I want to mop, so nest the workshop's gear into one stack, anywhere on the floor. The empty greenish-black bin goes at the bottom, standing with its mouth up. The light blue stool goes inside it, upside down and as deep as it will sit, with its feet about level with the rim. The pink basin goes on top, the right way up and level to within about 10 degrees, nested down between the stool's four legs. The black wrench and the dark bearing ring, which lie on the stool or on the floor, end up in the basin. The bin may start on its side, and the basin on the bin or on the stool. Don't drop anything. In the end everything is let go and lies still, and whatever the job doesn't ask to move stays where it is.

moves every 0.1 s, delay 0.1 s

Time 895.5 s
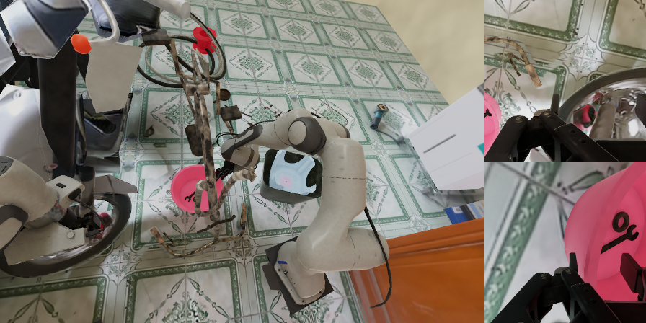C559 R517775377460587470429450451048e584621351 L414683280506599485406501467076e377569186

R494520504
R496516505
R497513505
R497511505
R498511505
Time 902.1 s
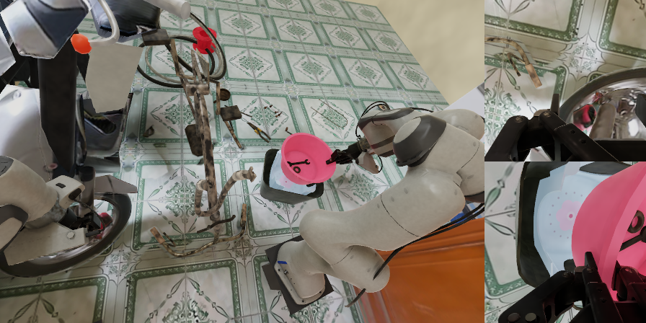C559 R648710382453588500412453502016e625573309 L414683280506599485406501467076e377569186

hold
hold
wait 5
R498510498499500499490
R497522496497500499490
R497538496497500498490
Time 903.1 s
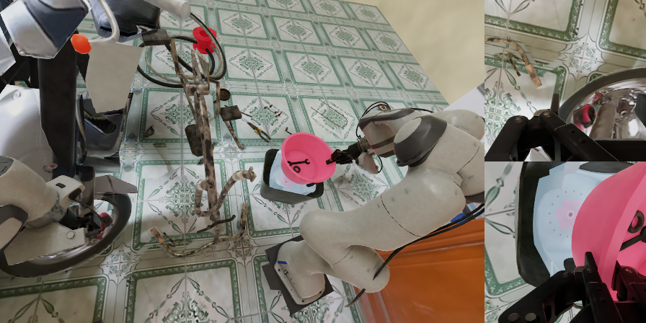C559 R648711382452588500412452502016e626575310 L414683280506599485406501467076e377569186

R497551495496499499490
R497555496497499499490
R498554497497499499490
R499544499
R500534502
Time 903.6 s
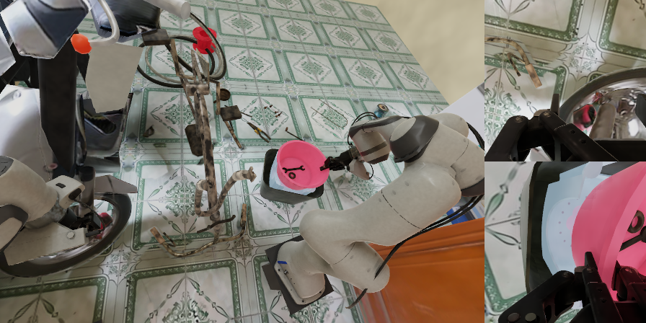C559 R647728380453588498412453504016e631581316 L414683280506599485406501467076e377569186

R500526504
R500523505
R499521504
R499520503
R498517503
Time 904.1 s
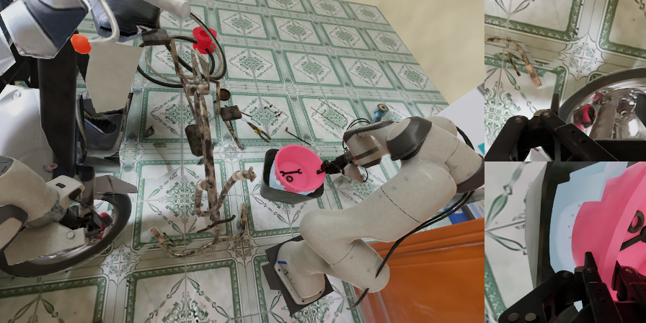C559 R647736380453588498412453504016e634586320 L414683280506599485406501467076e377569186

R498515502
R499511501
R499508500
R500506500
R500505500
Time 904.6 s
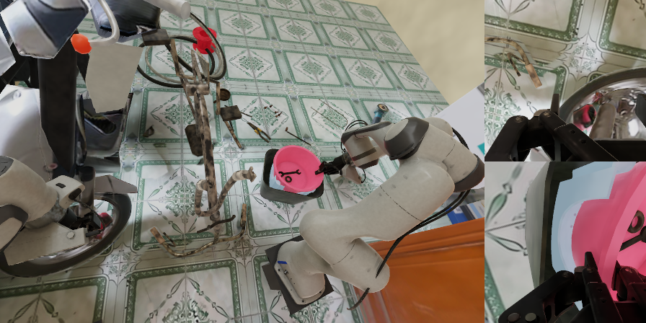C559 R647738381453588498412453504016e635588321 L414683280506599485406501467076e377569186

R499505499
R499505499
R499505499
R500504499
R501503498
R501502498
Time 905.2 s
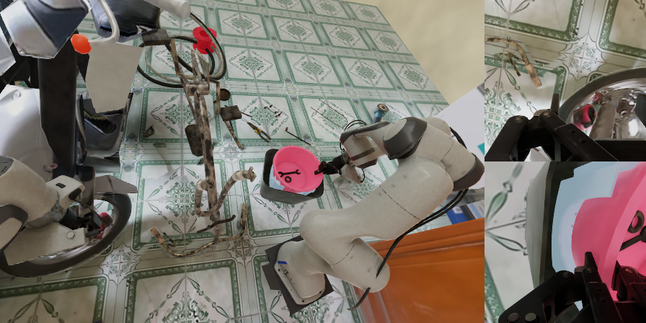C559 R647739382453588498412453503016e635588322 L414683280506599485406501467076e377569186

R501501497
R500501497
R500501497
R500501497
R500501497
R500500497
R500500497
R500500497
R500500497500499500520
R500500497500499500520
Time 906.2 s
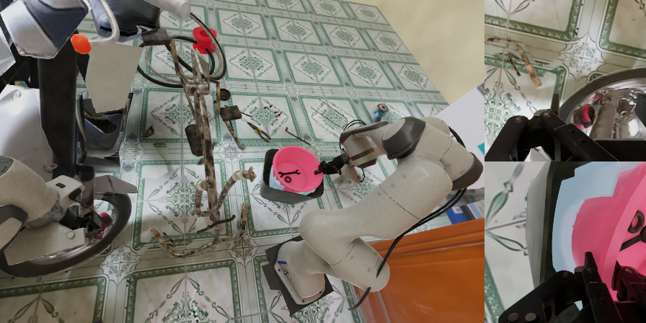C559 R647739382454589498411454503016e635588322 L414683280506599485406501467076e377569186

R500500497500499500520
R501500499500500500512
R505489502
R510478502
R514464503
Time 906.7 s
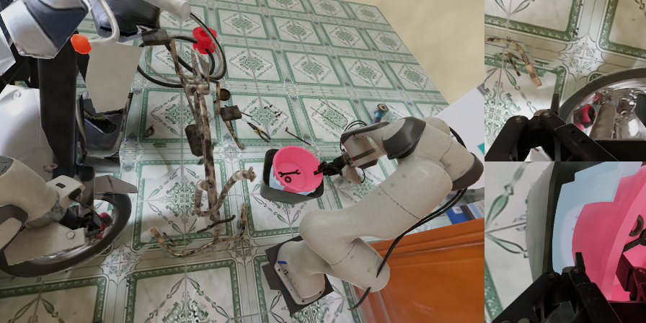C559 R647738380453588497412453503036e634587321 L414683280506599485406501467076e377569186

R517453503
R507443503
R497436501
R490442499
R486450496
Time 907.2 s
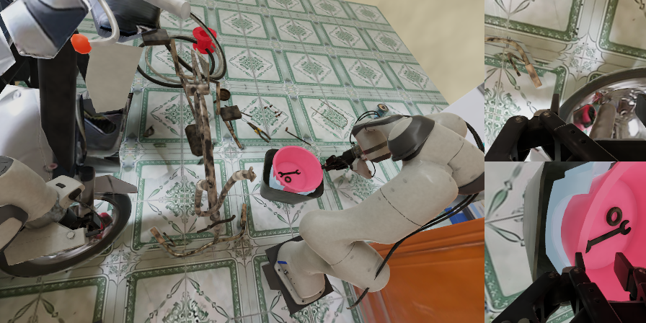C559 R650720382452587498413452501036e630580316 L414683280506599485406501467076e377569186

R488468495499501497500
R491484495498501497500
R494494495498502498500
R497499496498502498500
R498500497
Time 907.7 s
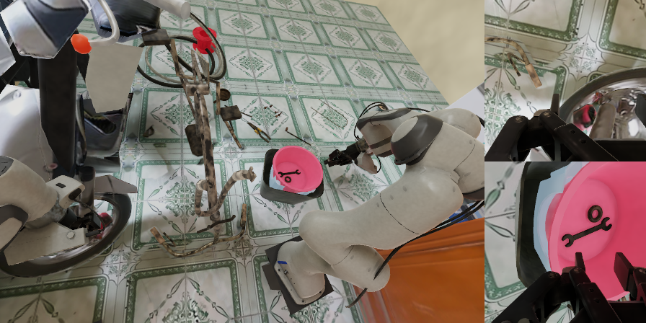C559 R647712381452588498412452501036e625574311 L414683280506599485406501467076e377569186

hold
hold
hold
R502499501
R502500500
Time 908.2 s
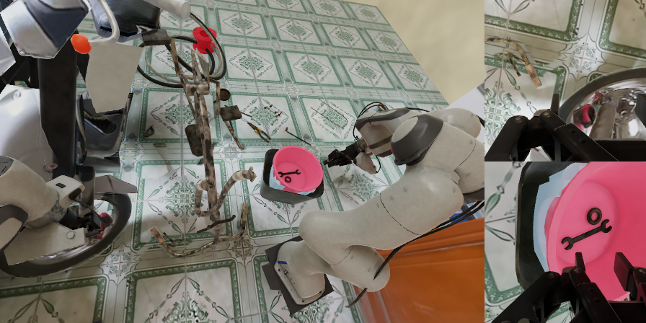C559 R646712381453588497412454503036e625574310 L414683280506599485406501467076e377569186

R502501500
R502501500
hold
hold
hold
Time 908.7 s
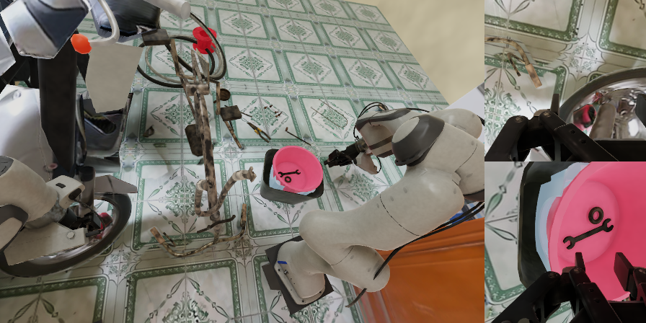C559 R647712381454589498411454503036e625574310 L414683280506599485406501467076e377569186

hold
hold
hold
hold
hold
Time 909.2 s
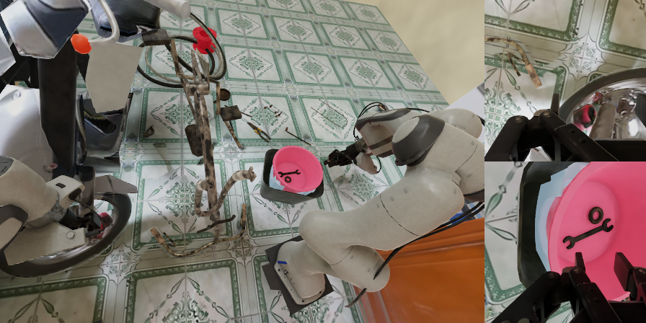C559 R647712381454589498411454503036e625574310 L414683280506599485406501467076e377569186

hold
hold
hold
hold
hold
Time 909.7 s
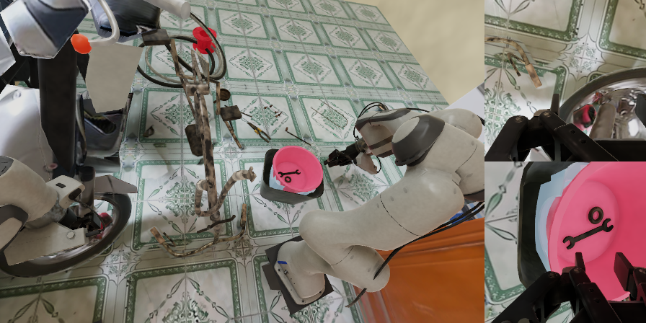C559 R647712381454589498411454503036e625574310 L414683280506599485406501467076e377569186

hold
hold
hold
hold
hold
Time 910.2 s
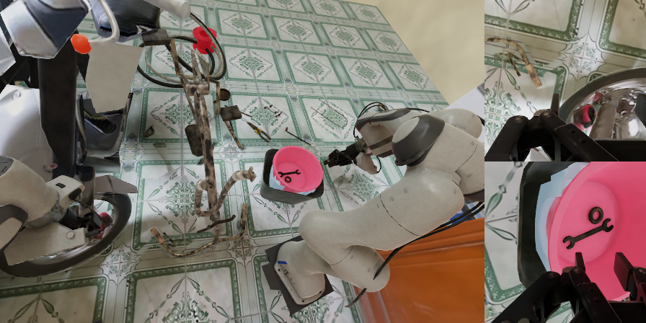C559 R647712381454589498411454503036e625574310 L414683280506599485406501467076e377569186

done
